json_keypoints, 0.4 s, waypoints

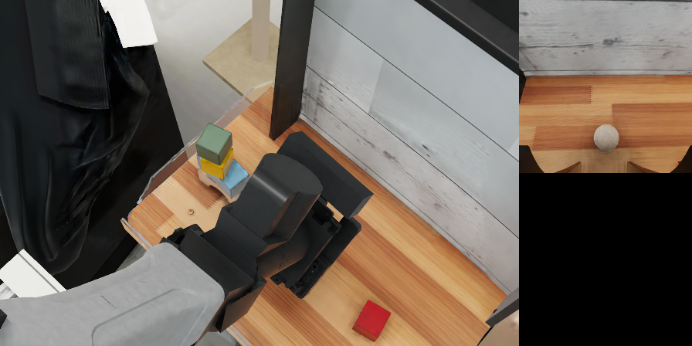R 291 13 30, 69 -2 -72, -2 -100 0, 50. Camera 85 -124 773, 29 29 -91, 70 -72 0
{"arm": {"points": [208.8, 15.2, 117.1, 292.2, 48.2, 30.0, 290.8, -22.1, 30.4]}}

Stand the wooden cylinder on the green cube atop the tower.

{"arm": {"points": [230.9, 12.6, 112.2, 317.4, 46.6, 28.5, 316.5, -24.2, 28.7]}}
